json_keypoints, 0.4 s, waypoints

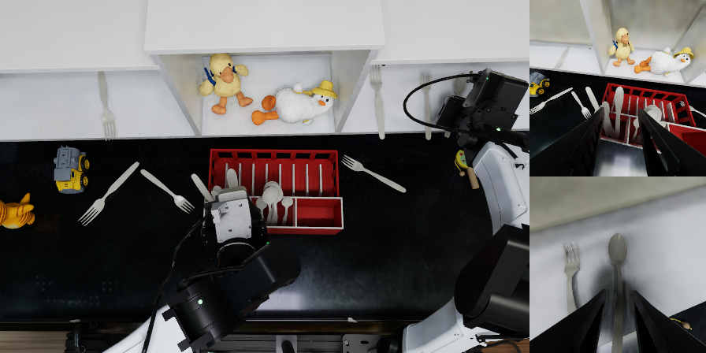R 499 -408 112, 62 -22 -75, -35 -94 -1, 32. L 277 62 218, 87 11 -48, 12 -99 0, 43. Camera 147 -3 848, 27 2 -96, 0 -100 -2
{"right": {"points": [424.7, -381.6, 203.1, 507.9, -383.9, 112.8, 489.7, -432.7, 112.2]}, "left": {"points": [172.7, 49.2, 275.9, 280.8, 30.9, 217.8, 273.0, 93.4, 217.8]}}

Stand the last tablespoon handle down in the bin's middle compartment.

{"right": {"points": [419.9, -378.3, 189.1, 498.6, -382.8, 95.6, 481.6, -427.0, 95.4]}, "left": {"points": [252.9, 144.9, 295.8, 352.5, 166.5, 227.3, 320.4, 204.6, 212.4]}}
